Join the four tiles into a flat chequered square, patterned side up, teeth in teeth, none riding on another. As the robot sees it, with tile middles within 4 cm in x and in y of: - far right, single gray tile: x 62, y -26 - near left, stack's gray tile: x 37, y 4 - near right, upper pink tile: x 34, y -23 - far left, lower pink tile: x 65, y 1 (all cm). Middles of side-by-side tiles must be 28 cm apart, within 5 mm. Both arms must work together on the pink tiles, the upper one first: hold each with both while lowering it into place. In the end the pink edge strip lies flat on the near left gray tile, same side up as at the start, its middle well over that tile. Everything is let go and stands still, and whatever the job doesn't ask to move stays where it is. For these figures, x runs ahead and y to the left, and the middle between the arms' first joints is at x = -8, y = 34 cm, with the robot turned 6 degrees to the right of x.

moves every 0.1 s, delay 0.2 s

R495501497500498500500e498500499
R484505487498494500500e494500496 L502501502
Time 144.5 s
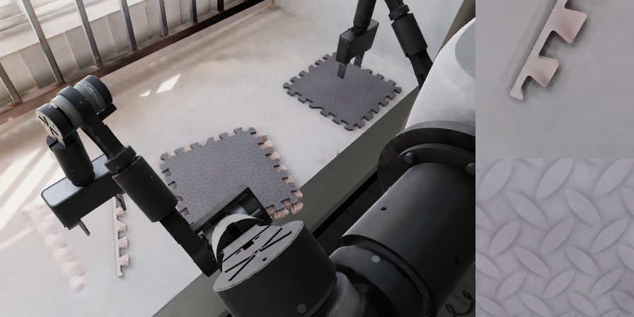C550 R591687507501600501574498568080e641666462 L431670358498600502572500570080e490657335

R468507474497488501500e487499493 L503501502
R454508461497483501500e481498490 L502500501
R444509448497478501500e475497488 L502500501
R438507437497474501500e471495486 L502501501
R438505426497471501500e469493485
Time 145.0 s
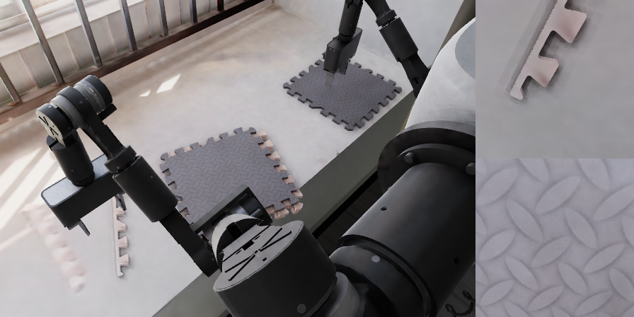C550 R572689492499600498555502583080e634665459 L431670358498600502572500570080e490657335

R441503420498470501500e468492484
R447502417499470501500e468490483
R455501416500470501500e469489483
R464501419502472500500e471488485
R473501425503474500500e474488486
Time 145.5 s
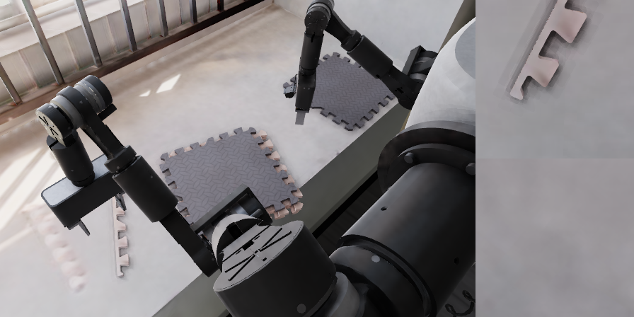C550 R542690450498600494504506600080e618660451 L431670358498600502572500570080e490657335

R482502437503477500500e478489488
R489503449503481500500e483491490
R494503463503486499500e487493492
R498503478502492499500e492495495
R501502492501497499500e498499499
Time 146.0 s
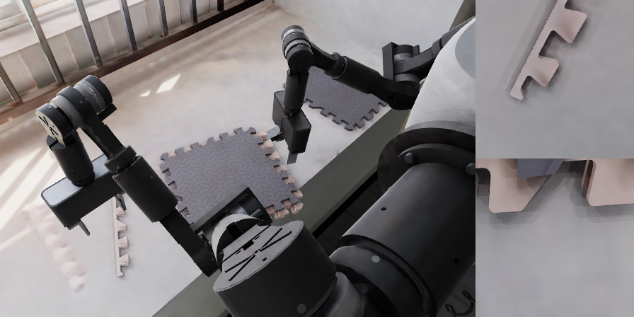C550 R533691420499600499466500594080e608655445 L431670358498600502572500570080e490657335

R502502499
R502503501
R502503500
R502503500
R502503500
R502502500
hold
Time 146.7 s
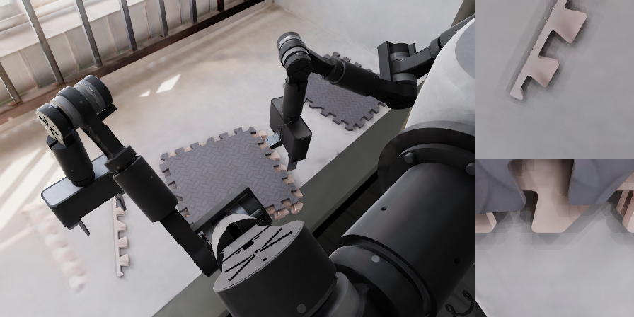C550 R532690417499600500464500593080e606654445 L431670358498600502572500570080e490657335

hold
R504505501
R508509503
R510511504
R510511504
R510511503
R510511503
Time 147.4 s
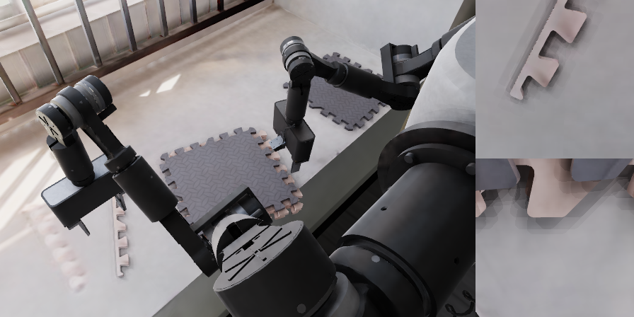C550 R536695419500600500464500593080e610657446 L431670358498600502572500570080e490657335

R510511504
R508508503
R504510502
R501513501
R501513501
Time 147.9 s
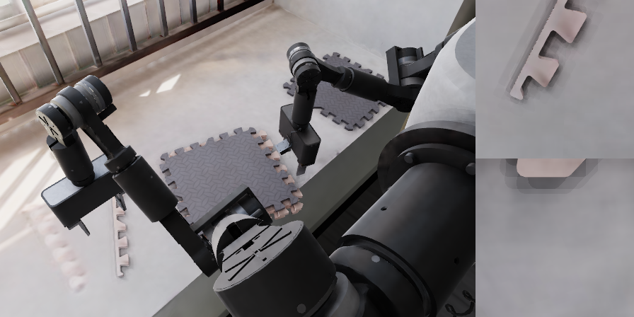C550 R539700420499600500464500593080e614659447 L431670358498600502572500570080e490657335

R501510500
R501508500
R496503498
R490499496e491494500
R490498492500501500500e490494498
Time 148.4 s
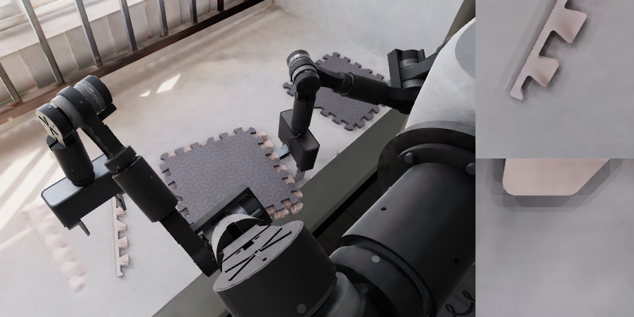C550 R539704420500600500464500593080e615660446 L431670358498600502572500570080e490657335

R491499490500503500500
R494500491
R494500491500502500500
R492500490
R492499489500502500500
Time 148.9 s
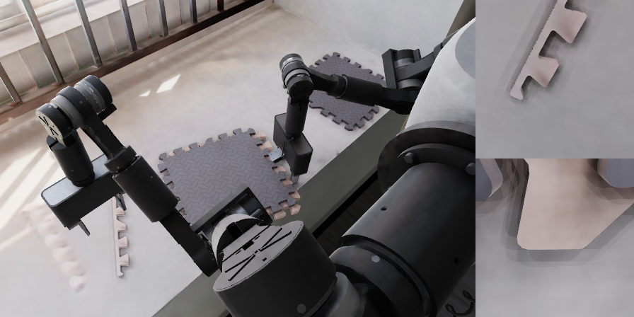C550 R534704416500600500467499594080e611659444 L431670358498600502572500570080e490657335

R492499490
R491500489500502500500
R491499490500502501500
R493499491499502501500e493494500
R494499492e492493501
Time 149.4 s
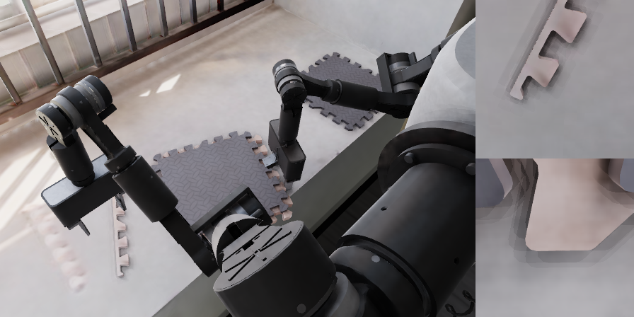C550 R530704411499600501471499596080e608657440 L431670358498600502572500570080e490657335

R499495499
R504491501
R510476504
R513461505
R507474503
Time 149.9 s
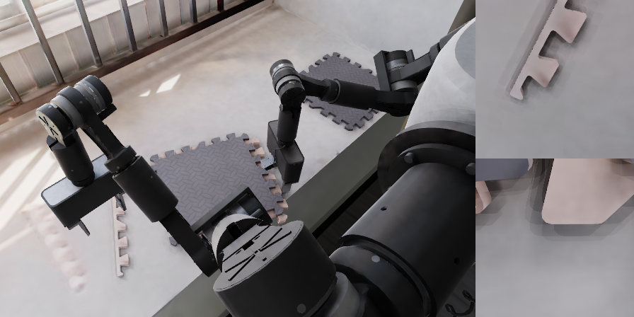C550 R532699409500600500471500596080e606656440 L431670358498600502572500570080e490657335

R500493502
Re499497504
hold
hold
hold
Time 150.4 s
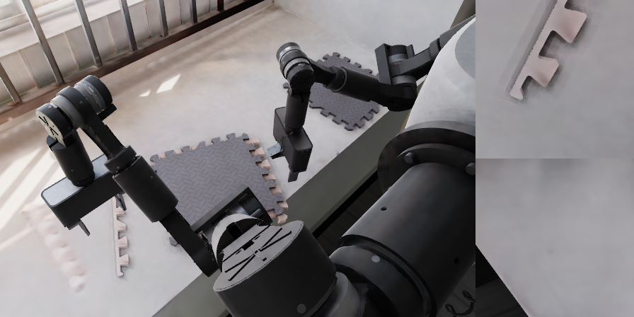C550 R533692410499600500472500596080e606654443 L431670358498600502572500570080e490657335

hold
R503501504499503499500e502501501
R512502517498508497500e510506505
R525503534496515494500e521512510
R537505549494522493500e531517514
R549506561493527491500e540520517
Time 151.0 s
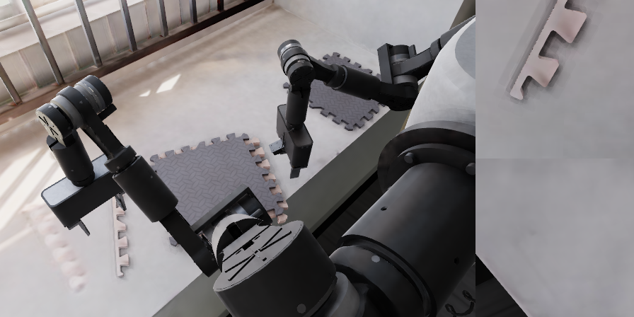C550 R538693417504600497483504598080e611657446 L431670358498600502572500570080e490657335

R563507570494531489500e548520519
R570505572497532490500e552518520
R577502571499532490500e554515520
R581500564500530489500e554512519
R577496555501527490500e550508517
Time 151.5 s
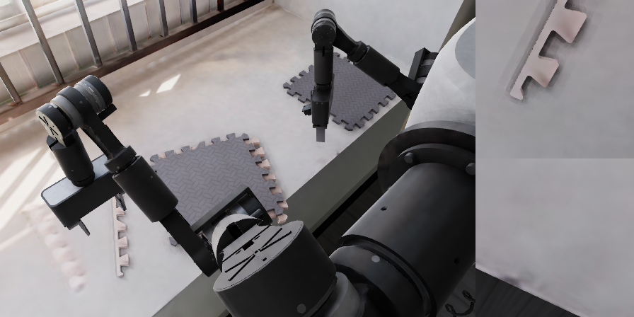C550 R571694452516597482539510591080e632665454 L431670358498600502572500570080e490657335

R569494545503523491500e544504514
R552494531503517494500e533502510
R532496518502510496500e521501506
R512499507501504498500e508500503
R502499502
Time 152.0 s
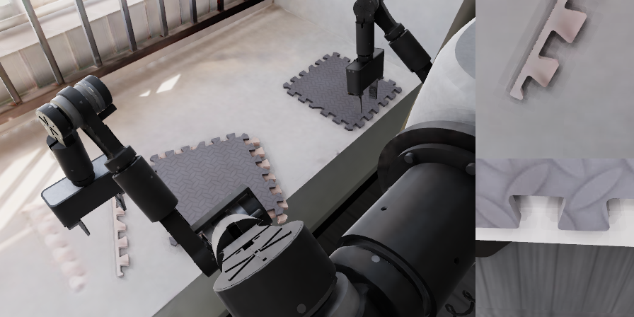C550 R601691473522595478571500571080e651668461 L431670358498600502572500570080e490657335

hold
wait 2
L500500501500502500500e499500500
L499502504501506499500e498501498
L499506507502512499500e496502495
L499508510503519499500e495504493
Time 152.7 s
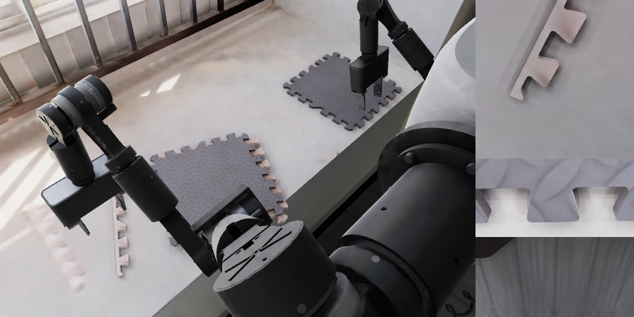C550 R602691473522595478571500570080e652668462 L431670359499600503574498567080e489657334

L500510513503524498500e493504491
L502513514504527497500e491505489
L503515515505530497500e490505487
L505516515506533497500e490506486
L509517515507535496500e489506485
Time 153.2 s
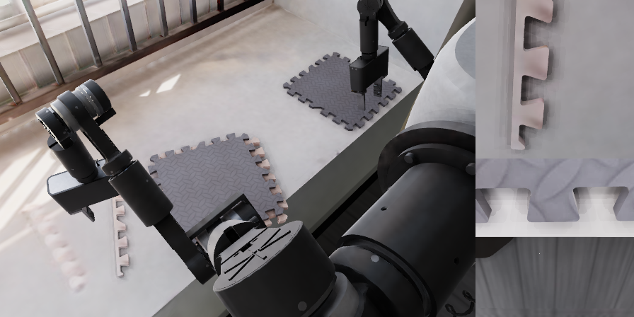C550 R602691473522595478571500570080e652668462 L433677368508599512598490517080e486659330

L512517514509535495500e488505484
L513517512510535495500e488505483
L515516511510534494500e488504483
L517514509511533494500e488504483
L518512507512531494500e489504483
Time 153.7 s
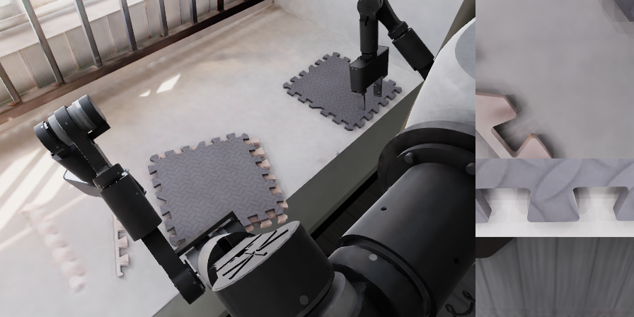C550 R602691473522595478571500570080e652668462 L440684376526595518588485455080e481662322

L519511505512528494500e490504484
L517509502512525494500e491503485
L516507501511522495500e492502487
L514505500510518496500e493502489
L511504500508514496500e494501490
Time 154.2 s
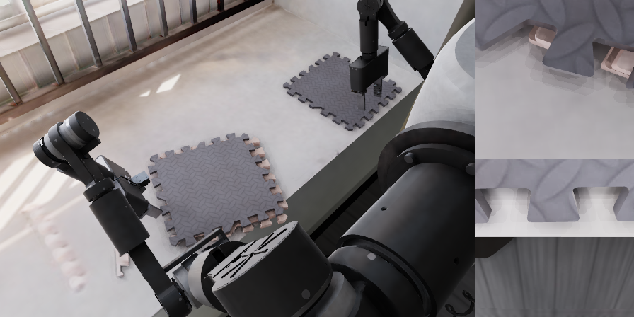C550 R602691473522595478571500570080e652668462 L450689380546586521551494414080e476663315

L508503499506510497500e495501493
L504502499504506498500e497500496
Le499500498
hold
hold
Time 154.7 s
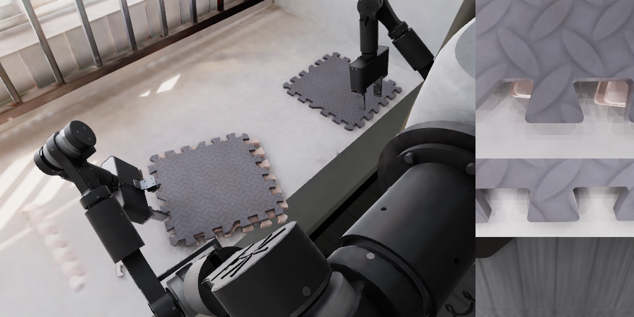C550 R602691473522595478571500570080e652668462 L454690380553582522537501407080e474664312

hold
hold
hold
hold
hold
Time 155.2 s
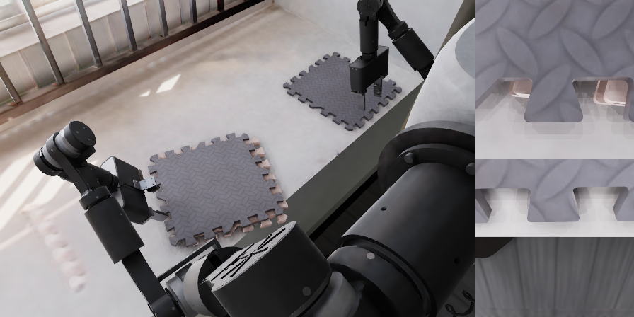C550 R602691473522595478571500570080e652668462 L454690380553582522537501407080e474664312

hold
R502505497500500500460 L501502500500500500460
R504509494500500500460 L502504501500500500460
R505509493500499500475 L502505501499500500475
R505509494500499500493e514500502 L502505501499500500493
